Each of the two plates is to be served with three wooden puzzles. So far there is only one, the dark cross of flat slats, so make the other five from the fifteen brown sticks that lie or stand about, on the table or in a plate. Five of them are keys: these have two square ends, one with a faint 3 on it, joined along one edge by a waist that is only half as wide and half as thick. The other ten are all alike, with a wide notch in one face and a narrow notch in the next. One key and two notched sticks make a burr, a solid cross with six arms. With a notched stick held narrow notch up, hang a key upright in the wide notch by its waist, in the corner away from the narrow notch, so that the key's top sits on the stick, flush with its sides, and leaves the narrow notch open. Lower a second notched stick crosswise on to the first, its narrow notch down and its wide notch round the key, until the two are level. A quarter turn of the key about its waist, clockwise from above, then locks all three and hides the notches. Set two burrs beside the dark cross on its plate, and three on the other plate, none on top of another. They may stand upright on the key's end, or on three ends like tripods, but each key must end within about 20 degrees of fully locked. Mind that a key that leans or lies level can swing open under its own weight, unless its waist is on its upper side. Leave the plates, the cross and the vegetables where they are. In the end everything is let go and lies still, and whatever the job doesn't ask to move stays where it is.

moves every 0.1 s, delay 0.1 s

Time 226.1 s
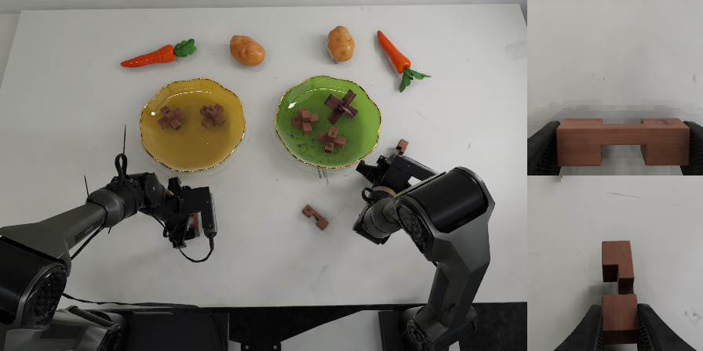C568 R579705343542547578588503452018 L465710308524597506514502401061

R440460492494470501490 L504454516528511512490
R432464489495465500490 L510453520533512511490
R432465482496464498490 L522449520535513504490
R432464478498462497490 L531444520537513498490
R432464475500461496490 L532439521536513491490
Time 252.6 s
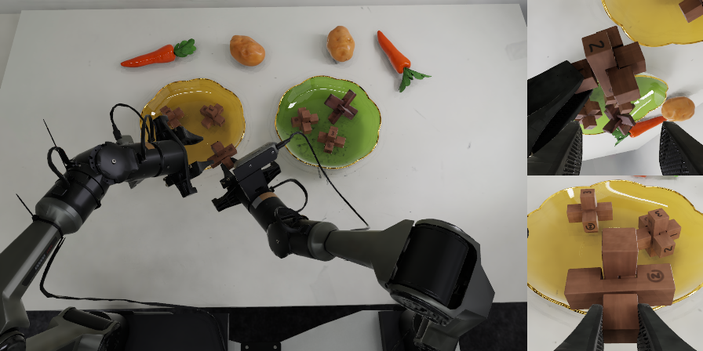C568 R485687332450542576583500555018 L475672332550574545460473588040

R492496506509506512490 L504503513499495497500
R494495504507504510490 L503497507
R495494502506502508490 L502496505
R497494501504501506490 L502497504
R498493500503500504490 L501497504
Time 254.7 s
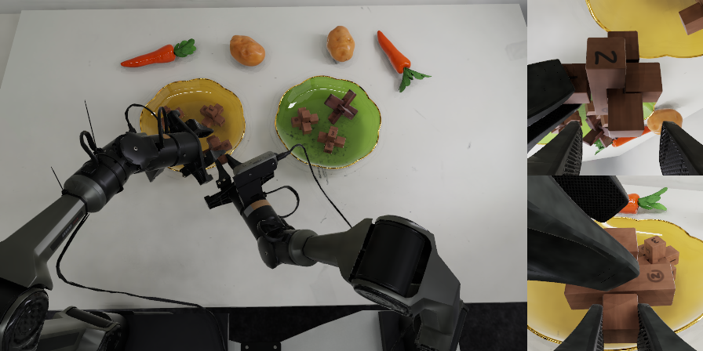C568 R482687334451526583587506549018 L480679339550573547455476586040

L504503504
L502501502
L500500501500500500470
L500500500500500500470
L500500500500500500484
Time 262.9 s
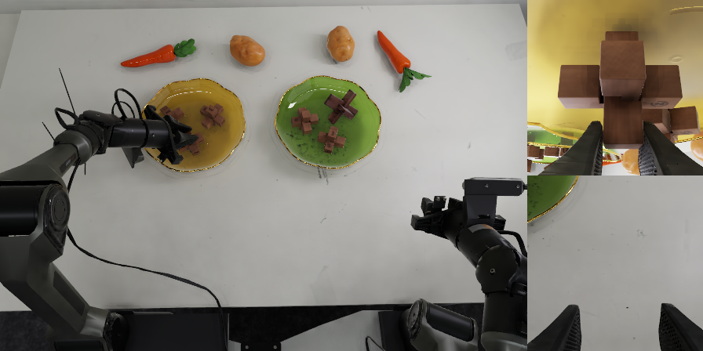C568 R583673306500576565600500500042 L463699354561571535451500587018

L500500500
L500500500500500500490
hold
hold
L500501499500500500526
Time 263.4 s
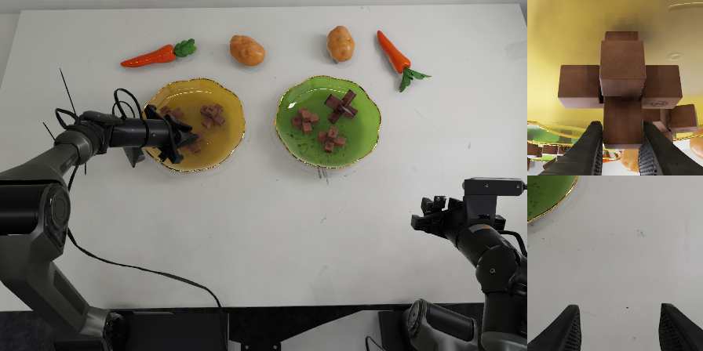C568 R583673306500576565600500500042 L464699355562570535451500587018

L500501499500500500526
L500501499500500500517
hold
hold
hold
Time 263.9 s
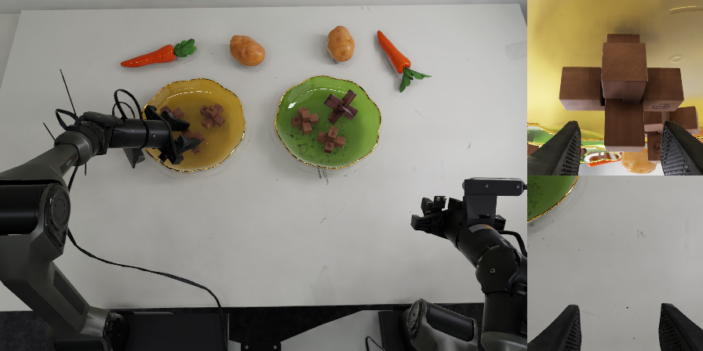C568 R583673306500576565600500500042 L464699354562571535451500587042

hold
L498495499
L496491498
L493482496
L491474494
L491470487498501500500
L492469481497502500500
L496478462494502499500
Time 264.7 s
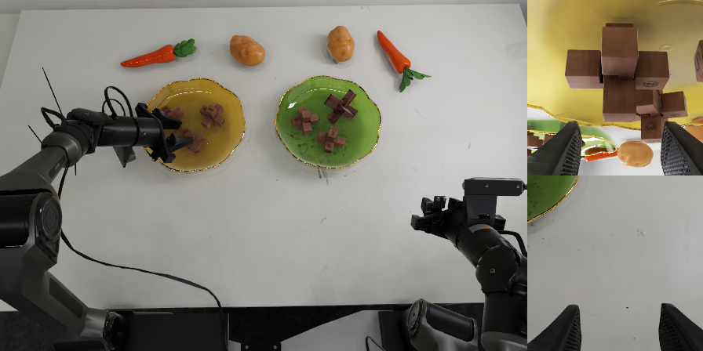C568 R583673306500576565600500500042 L460693352561571535450500586042

L500489445492502499500
L504498443492501499500
L505500451493501499500
L504498471496501499500
L503496485
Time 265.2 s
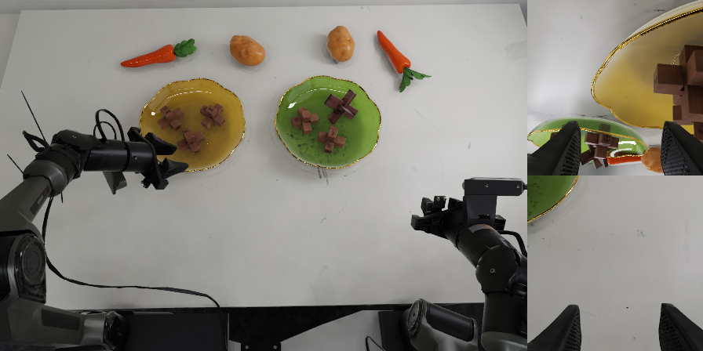C568 R583673306500576565600500500042 L460690334561574529450508586042

L502496494
L502496496
L502496496
L502496496
L502497497
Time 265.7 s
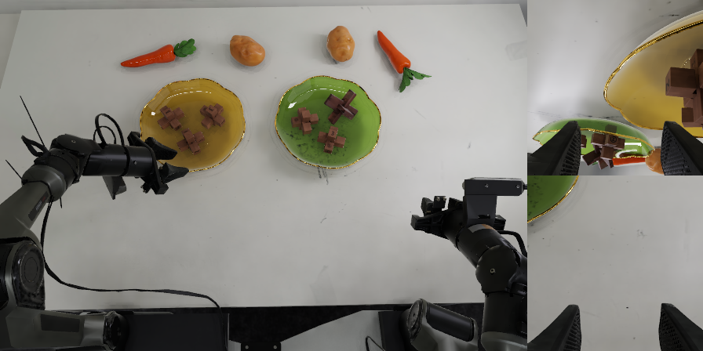C568 R583673306500576565600500500042 L460690332562574528450509586042

L501498498
hold
hold
hold
hold
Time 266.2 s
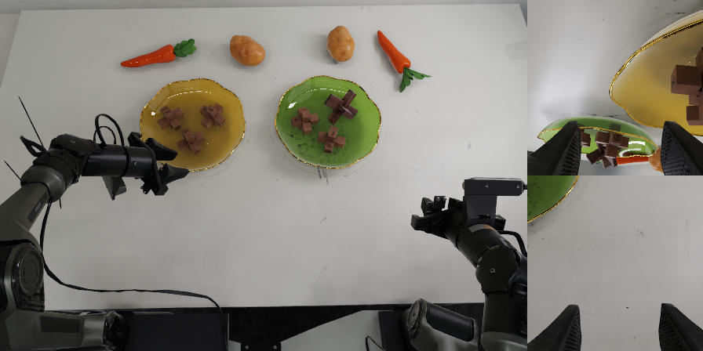C568 R583673306500576565600500500042 L460689332562574527451510587042

hold
hold
hold
hold
hold
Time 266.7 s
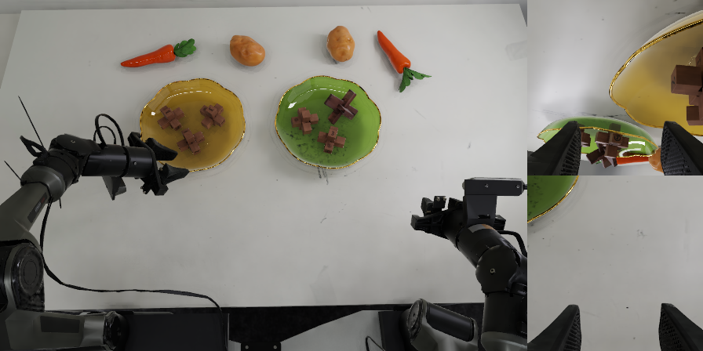C568 R583673306500576565600500500042 L460689332562574527451510587042

hold
hold
hold
hold
hold
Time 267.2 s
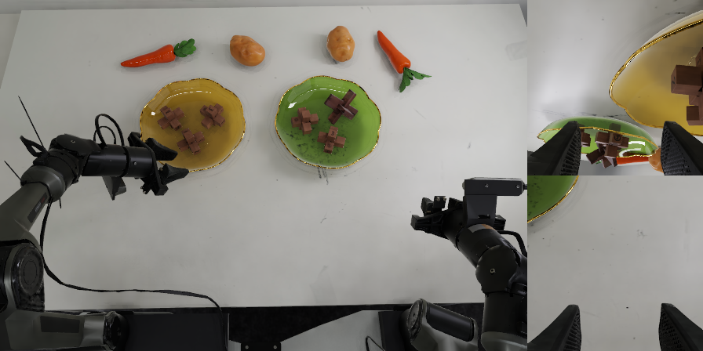C568 R583673306500576565600500500042 L460689332562574527451510587042

done
